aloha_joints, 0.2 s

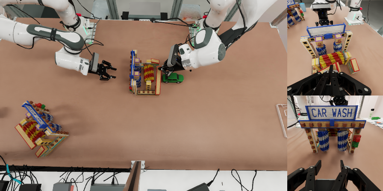R joints -57 69 66 -149 -9 180 -92, 396 -179 99, 0 87 -50, 100 0 0, 60. L joints 42 30 -76 -134 -25 151 95, 412 124 198, -19 -66 -73, -97 25 2, 0. Camera 839 24 935, -32 0 -95, -1 100 0
[0.737, 0.521, -1.321, -2.332, -0.442, 2.627, 1.661, 0.00, -0.991, 1.203, 1.146, -2.601, -0.149, 3.142, -1.607, 0.68]

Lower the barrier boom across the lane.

[0.743, 0.589, -1.343, -2.442, -0.482, 2.772, 1.740, 0.00, -0.991, 1.203, 1.146, -2.601, -0.149, 3.142, -1.607, 0.68]
